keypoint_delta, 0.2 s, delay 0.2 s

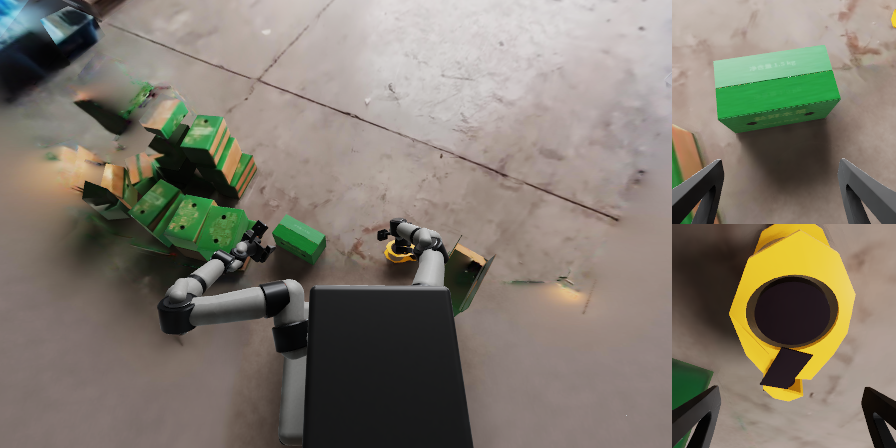R 294 1359 622, 26 96 -4, 10 1 99, 89. L -276 1175 543, 45 72 53, 76 0 -65, 72. Camera 1484, -1 88 47, 100 1 0

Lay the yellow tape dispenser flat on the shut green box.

R507509500508499497507497506 L500500500504500497497500503
